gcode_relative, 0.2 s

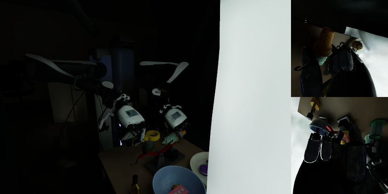R 392 -120 104, -4 62 -78, -100 -4 2, 17, tips 49 90 60, 51 49 64, 27 74 -2, 39 71 -18, 48 69 -36. L 369 151 31, 2 -11 -99, 100 8 1, 45, tips 32 -114 65, 36 -35 74, 25 -74 9, 40 -72 -4, 57 -69 -15. Camera 821 -345 411, -81 53 -25, 55 84 0

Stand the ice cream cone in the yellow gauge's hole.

T1 G91 G1 X0.0 Y0.0 Z0.0 A0.0 B0.0 C0.0 S0.0
T2 G91 G1 X1.1 Y0.0 Z-0.1 A0.0 B0.0 C0.0 S0.0
